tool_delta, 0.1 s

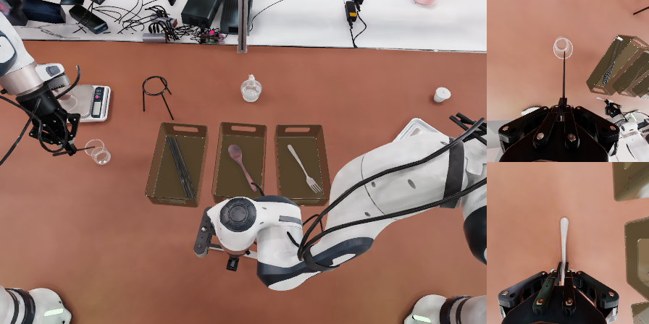R -1 946 185, -2 100 0, 21 0 98, 10. L -439 756 412, 26 86 -44, 95 -14 29, 6. Camera 961, 2 89 45, 100 -2 0

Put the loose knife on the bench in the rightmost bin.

R495501461499497500490 L500500500500500500495
